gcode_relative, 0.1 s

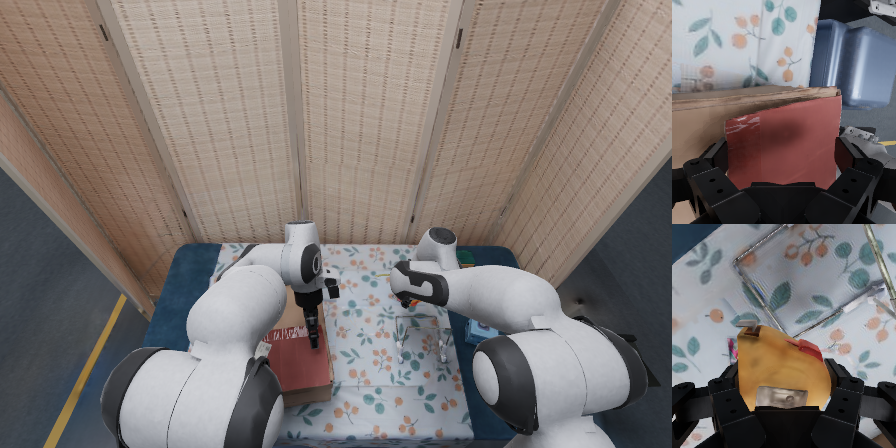R 531 -179 157, 5 7 -100, -84 55 0, 63. L 358 122 227, -51 -11 -85, -84 -15 52, 85. Camera -50 63 1132, 68 0 -74, 2 -100 1

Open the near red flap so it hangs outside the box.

T1 G91 G1 X0.0 Y0.0 Z0.0 A0.0 B0.0 C0.0 S50.0
T2 G91 G1 X-9.1 Y-1.7 Z13.8 A0.2 B-0.3 C0.0 S84.9
